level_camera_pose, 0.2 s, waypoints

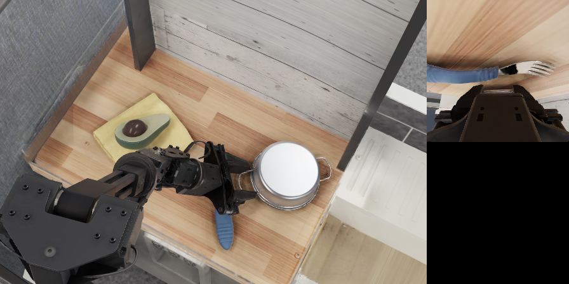R 40 819 291, 70 70 14, -19 -1 98, 34. Camera 843, 0 92 39, 100 0 0
R510705323570570514481499598034

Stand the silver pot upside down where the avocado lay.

R510705323569571514481498598000
